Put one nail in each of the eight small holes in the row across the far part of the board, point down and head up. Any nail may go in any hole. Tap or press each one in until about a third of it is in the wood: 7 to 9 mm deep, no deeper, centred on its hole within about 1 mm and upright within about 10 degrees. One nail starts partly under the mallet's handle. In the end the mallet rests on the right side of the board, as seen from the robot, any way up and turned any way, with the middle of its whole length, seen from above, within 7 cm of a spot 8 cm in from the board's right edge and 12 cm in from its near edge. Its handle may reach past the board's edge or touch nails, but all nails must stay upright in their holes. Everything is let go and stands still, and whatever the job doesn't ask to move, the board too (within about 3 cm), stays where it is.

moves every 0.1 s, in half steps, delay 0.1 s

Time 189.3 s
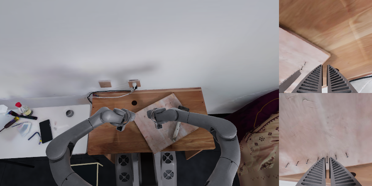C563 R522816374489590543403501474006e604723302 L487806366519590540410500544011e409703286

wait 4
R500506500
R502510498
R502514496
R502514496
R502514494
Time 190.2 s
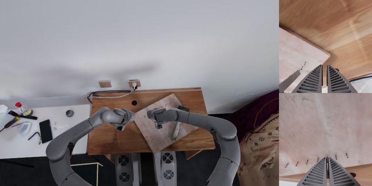C563 R522817374489590543404501474003e604723302 L487806366519590540410500544011e409703286

R502516494
R504516492
R504516492
R502508498
R500500504
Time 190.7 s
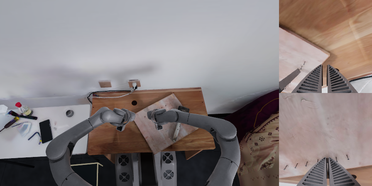C563 R522818373489590543404501474003e605724301 L487806366519590540410500544011e409703286

hold
hold
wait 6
R500500502500500500514
R500498504500500500509
R500484502500500500506
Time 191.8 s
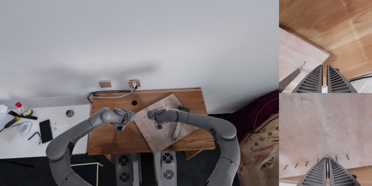C563 R522818374489590543404501474008e605723302 L487806366519590540410500544011e409703286

R500470496
R503452488
R505440478
R505450478
R505464484
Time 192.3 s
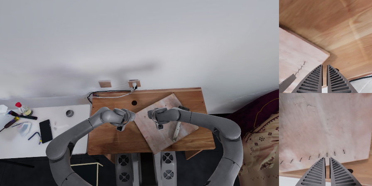C563 R523809370489590542404501474011e607720301 L487806366519590540410500544011e409703286

R502482492
R500492500e504486500
Re502488500
hold
hold
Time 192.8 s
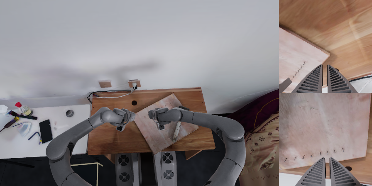C563 R523805369489590543404501473011e609717301 L487806366519590540410500544011e409703286

R498502496
hold
hold
hold
hold
